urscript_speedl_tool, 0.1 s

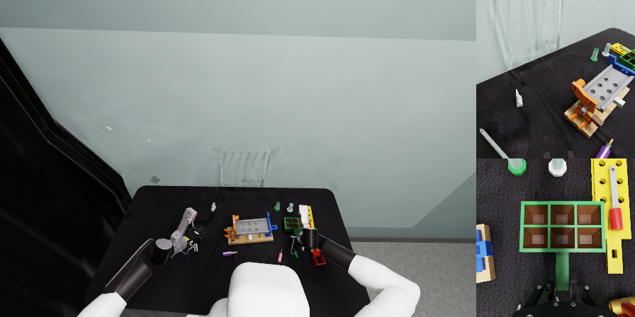R 328 1133 563, 3 87 49, 100 0 -7, 16. L -143 1019 519, 46 62 64, 81 0 -58, 23. Camera 1197, 2 71 70, 100 -3 0

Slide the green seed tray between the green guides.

speedl(in_tool([-0.102, 0.052, -0.097, 0.07, 0.00, -0.12]), a=5) # right
rq_move(255) # right
speedl(in_tool([0.000, 0.000, 0.000, 0.00, 0.00, 0.00]), a=5) # left
rq_move(168) # left
